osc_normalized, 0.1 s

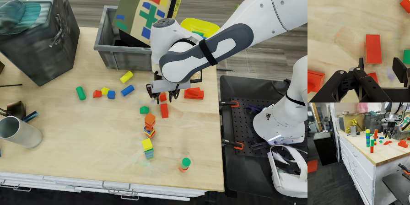R 497 -34 71, -6 27 -96, 98 21 0, 51. Camera 508 364 824, 4 -45 -89, -100 -8 0

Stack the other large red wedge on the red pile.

[-0.008, 0.014, -0.042, 0.000, 0.000, 0.000, -0.15]
